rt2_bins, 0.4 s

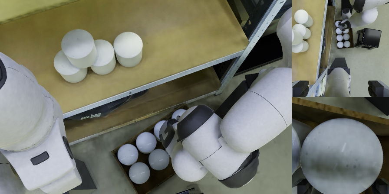R -3 -163 88, -8 13 -99, -91 -41 2, 78. L 8 211 905, 2 1 -100, -99 -13 -2, 78. Camera -130 93 1409, 28 -10 -95, -34 -94 0

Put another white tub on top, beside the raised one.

0 128 128 128 128 128 128 60 128 128 128 128 128 128 0
